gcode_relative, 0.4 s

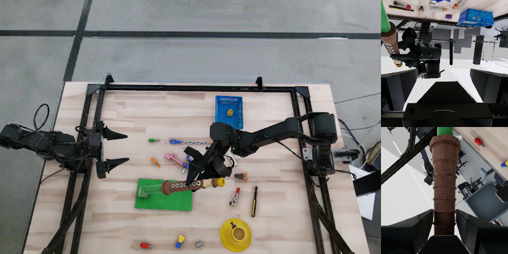R -110 24 191, -81 58 -7, -31 -52 -79, 32. L 13 249 196, 17 -96 -20, 98 19 -7, 79. Camera -296 25 1045, 42 0 -91, 1 -100 0

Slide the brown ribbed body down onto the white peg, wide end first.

T1 G91 G1 X0.2 Y0.1 Z0.4 A-0.1 B0.6 C0.1 S43.9
